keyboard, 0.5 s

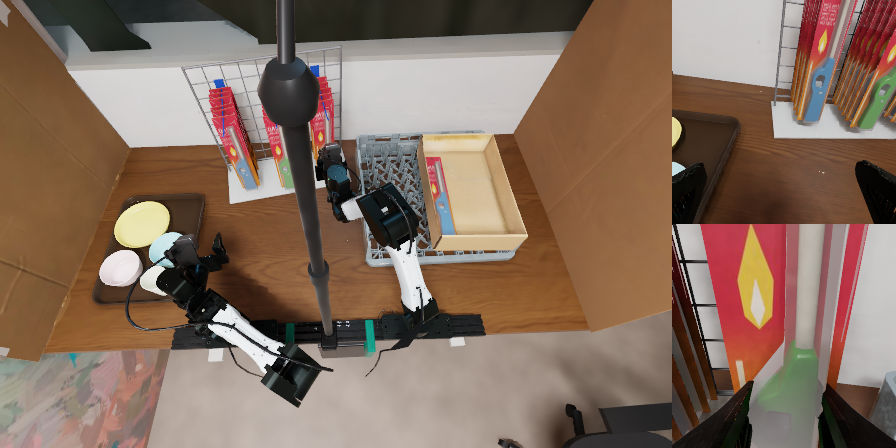R -40 804 734, -22 -1 98, 98 -1 22, 36. L -372 776 393, -10 13 99, 99 -12 11, 91. Camera 976, -1 87 49, 100 1 0

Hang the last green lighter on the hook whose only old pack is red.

R> r1 z14
